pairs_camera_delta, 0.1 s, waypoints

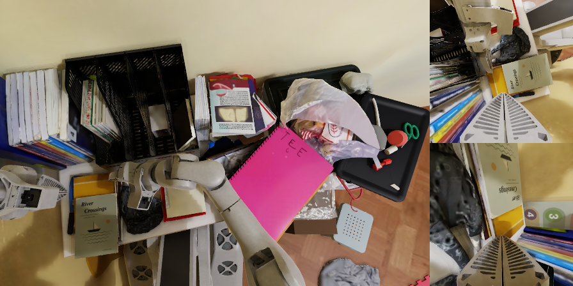R -342 116 790, -79 12 60, -61 -29 -74, 0. L -388 124 600, 1 20 98, -11 97 -20, 0. Camera 832, 3 -30 -95

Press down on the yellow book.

R: position x=+3 y=+2 z=+3 rotation rx=+0.2 ry=+0.6 rz=-0.3 | L: position x=+1 y=+4 z=+14 rotation rx=+0.6 ry=+1.9 rz=+8.5
